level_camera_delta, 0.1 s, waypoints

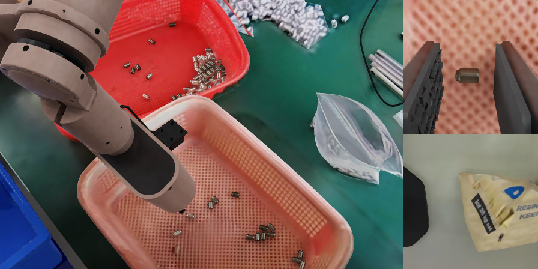R 263 477 -114, -1 100 -2, 62 -1 -78, 82. L -53 577 263, 18 97 19, 71 1 -70, 22. Camera 599, 0 87 50, 100 1 0

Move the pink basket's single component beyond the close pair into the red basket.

R500500500500500500500 L507484499500500500501
